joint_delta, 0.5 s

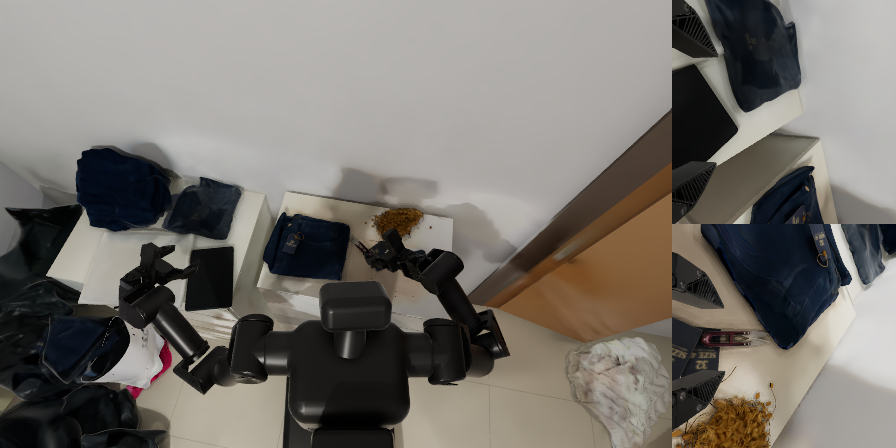R joints -9 -37 11 -138 -48 77 -1, 425 -108 72, 53 47 -70, 65 -76 0, 67. L joints 0 27 54 -101 -18 30 -93, 378 557 121, 72 -37 -59, -48 -87 -5, 103. Camera -135 33 1322, 47 0 -88, 1 -100 1

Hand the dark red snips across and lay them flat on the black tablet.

R491490550538535450515480 L516510495498527507519500
